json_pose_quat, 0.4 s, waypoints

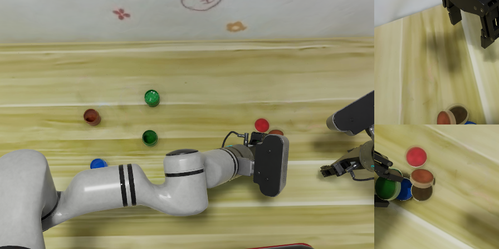R 232 -294 72, 8 4 -100, 42 -91 0, 64. L 273 -151 53, 19 -56 -80, -93 17 -34, 35. Camera 157 32 863, 23 -3 -97, -11 -99 0
{"right": {"position": [0.232, -0.294, 0.072], "rotation": [0.009, -0.976, -0.212, -0.044], "gripper": 0.064}, "left": {"position": [0.273, -0.151, 0.053], "rotation": [0.099, 0.573, -0.757, 0.297], "gripper": 0.035}}

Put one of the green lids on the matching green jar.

{"right": {"rotation": [0.008, -0.976, -0.213, -0.044]}, "left": {"position": [0.275, -0.150, 0.058], "rotation": [0.097, 0.573, -0.758, 0.297], "gripper": 0.027}}
